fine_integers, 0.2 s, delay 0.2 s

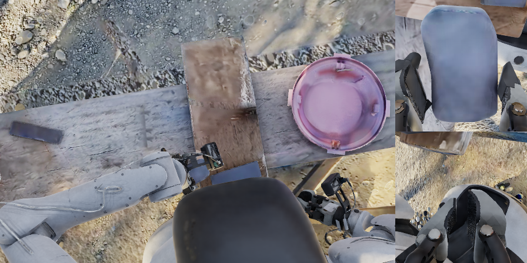R 133 -254 73, 50 69 -53, 35 -71 -61, 11. L 250 49 105, 5 -26 -96, -98 -20 1, 69. Camera 184 35 1247, 16 -2 -99, -15 -99 0
13251,-25379,7348,-22318,-1747,-8040,1051,25016,4873,10478,22924,-18645,3008,6880

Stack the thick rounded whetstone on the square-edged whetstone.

13258,-25377,7351,-22325,-1729,-8046,1044,24073,-1298,10519,22189,-19449,2901,2804
